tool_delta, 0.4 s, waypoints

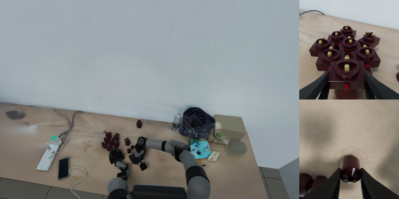R -76 1204 457, 0 100 -2, -84 -1 -54, 28. L -262 1188 538, -41 20 89, 91 0 42, 47. Camera 1240, 1 74 67, 100 -1 0

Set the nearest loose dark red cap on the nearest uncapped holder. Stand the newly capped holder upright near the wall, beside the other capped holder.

R497494435502499501472 L557499476500500501455
